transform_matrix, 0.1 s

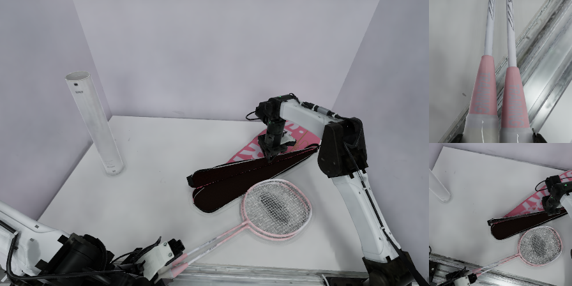R 442 -201 58, 0 -4 -100, 90 43 -2, 9. L 16 123 79, 40 -47 -78, -82 -57 -7, 49. Camera -174 7 670, 75 1 -66, 3 -100 2
right matrix: -0.435 0.900 -0.003 0.442 0.900 0.435 -0.036 -0.201 -0.031 -0.018 -0.999 0.058; gripper: 0.009
left matrix: 0.416 -0.815 0.403 0.016 -0.667 -0.574 -0.475 0.123 0.618 -0.071 -0.783 0.079; gripper: 0.049

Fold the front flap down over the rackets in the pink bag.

right matrix: -0.442 0.897 -0.014 0.440 0.897 0.442 0.000 -0.196 0.006 -0.012 -1.000 0.063; gripper: 0.008
left matrix: 0.366 -0.873 0.323 0.040 -0.664 -0.488 -0.566 0.066 0.652 -0.007 -0.758 0.066; gripper: 0.006
